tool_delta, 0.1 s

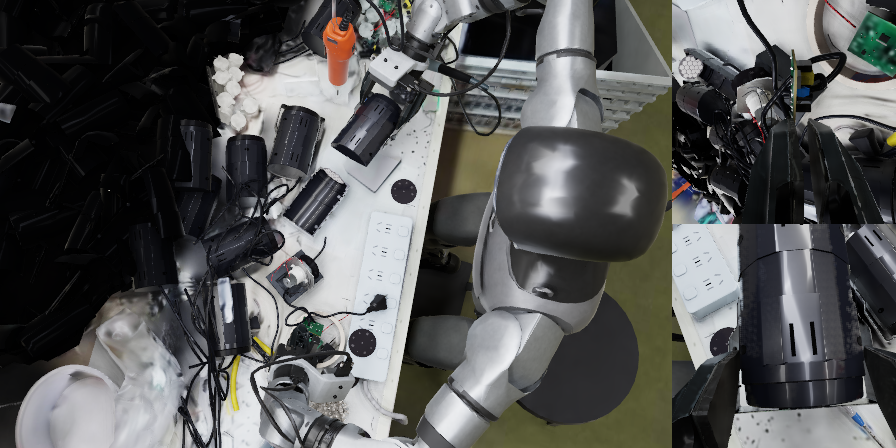R 75 924 402, -40 69 -60, -78 8 62, 69. L -56 963 49, 7 76 65, -40 62 -68, 7. Camera 1061, 0 97 22, 100 0 0

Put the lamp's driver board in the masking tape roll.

R500500500500500500489 L508511499499502498493
